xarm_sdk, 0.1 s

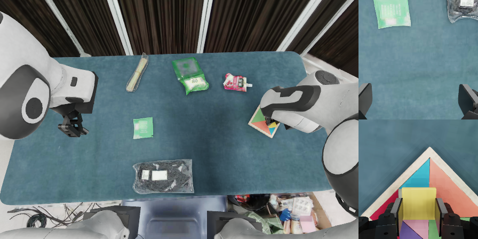R 461 -413 41, -2 0 -100, -24 97 1, 32. L 335 258 310, 1 -3 -100, -100 -4 0, 85. Camera 139 -11 833, 36 1 -93, 6 -100 1
right.set_servo_cartesian([460.7, -413.0, 40.9, 179.5, -1.0, -166.3])
right.set_gripper_position(316)
left.set_servo_cartesian([334.5, 257.8, 309.6, -179.8, -1.5, -87.5])
left.set_gripper_position(850)

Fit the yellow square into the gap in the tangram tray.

right.set_servo_cartesian([467.9, -417.2, 29.3, 180.1, -0.1, -166.4])
right.set_gripper_position(215)
